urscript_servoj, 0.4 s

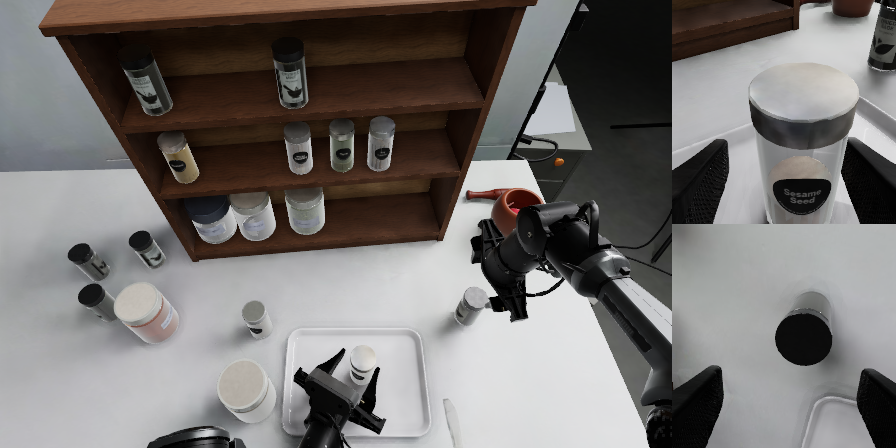R joints 12 89 -64 0 60 89, 313 -268 157, 18 2 -98, -98 -9 -18, 74. L joints -78 119 -35 -57 -66 10, 215 -40 56, 80 -53 -27, -56 -83 -1, 61. Camera 9 -3 778, 58 -2 -81, -6 -100 -2
servoj([0.2043, 1.5498, -1.1130, 0.0010, 1.0432, 1.5484]) # right
rq_move(67) # right
servoj([-1.3531, 2.0786, -0.6032, -0.9980, -1.1529, 0.1795]) # left
rq_move(99) # left

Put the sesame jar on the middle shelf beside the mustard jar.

rq_move(59) # right
servoj([-1.3458, 2.0834, -0.6326, -0.9855, -1.1335, 0.1866]) # left
rq_move(138) # left
